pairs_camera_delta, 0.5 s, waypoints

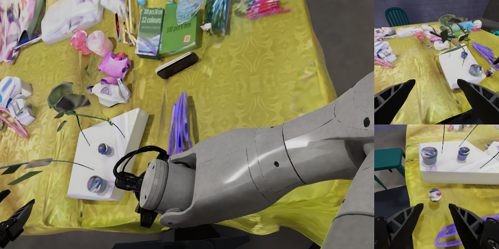R -87 148 742, -31 18 93, 24 -94 26, 51. L -384 172 750, 47 -55 69, 88 18 -45, 82. Camera 704, -37 -34 -86

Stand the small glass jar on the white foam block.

R: position x=-22 y=+6 z=+38 rotation rx=+0.0 ry=-0.1 rz=+0.1 grip=+1
